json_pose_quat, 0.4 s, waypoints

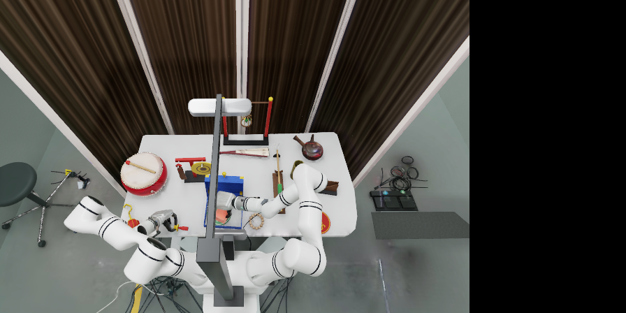R 269 51 116, -39 16 -91, 41 91 -2, 42, tips -11 92 122, -27 126 147, -23 74 84, -38 78 71, -54 82 61. L 224 275 51, -35 -49 -80, 92 1 -40, 21, tips -6 95 113, 11 113 147, 15 79 82, 32 81 74, 49 84 68. Camera -158 -37 1309, 53 2 -85, 1 -100 -2
{"right": {"position": [0.269, 0.051, 0.116], "rotation": [0.213, -0.206, -0.954, -0.037], "gripper": 0.042, "thumb": [-0.011, 0.092, 0.122], "index": [-0.027, 0.126, 0.147], "middle": [-0.023, 0.074, 0.084], "ring": [-0.038, 0.078, 0.071], "little": [-0.054, 0.082, 0.061]}, "left": {"position": [0.224, 0.275, 0.051], "rotation": [0.035, 0.629, 0.710, -0.315], "gripper": 0.021, "thumb": [-0.006, 0.095, 0.113], "index": [0.011, 0.113, 0.147], "middle": [0.015, 0.079, 0.082], "ring": [0.032, 0.081, 0.074], "little": [0.049, 0.084, 0.068]}}

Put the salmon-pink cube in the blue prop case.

{"right": {"position": [0.292, 0.078, 0.084], "rotation": [0.216, -0.170, -0.961, -0.026], "gripper": 0.000}, "left": {"gripper": 0.000, "thumb": [-0.006, 0.094, 0.114], "index": [0.011, 0.113, 0.146]}}
